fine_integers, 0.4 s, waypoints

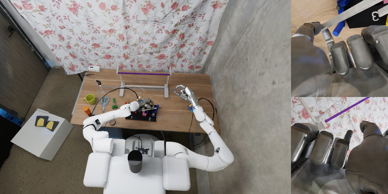R 508 -256 371, 36 86 -36, -93 32 -16, 21, tips -59 -145 235, -56 -174 235, -29 -143 139, -8 -144 135, 11 -149 126. L 446 -92 141, -32 -57 -76, 91 4 -42, 2, tips -56 160 215, -58 172 217, -33 154 124, -12 156 120, 8 162 113. Camera -193 -43 1420, 51 2 -86, 5 -100 0
50758,-25622,37097,-12472,15541,6576,2132,-5939,-14529,23510,-5615,-17372,23501,-2894,-14267,13892,-827,-14372,13451,1137,-14887,12598,44558,-9159,14058,18194,21744,-10326,246,-5637,16041,21538,-5767,17184,21707,-3298,15355,12360,-1175,15595,11980,809,16155,11251

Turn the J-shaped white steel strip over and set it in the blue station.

49549,-31206,35657,-8465,17868,9290,2400,-5890,-14614,23481,-5585,-17290,23473,-2894,-14268,13891,-829,-14376,13446,1137,-14887,12598,44216,-12824,9780,19767,20700,-3956,0,-5652,15998,21557,-5770,17187,21708,-3298,15355,12360,-1175,15595,11981,809,16155,11251
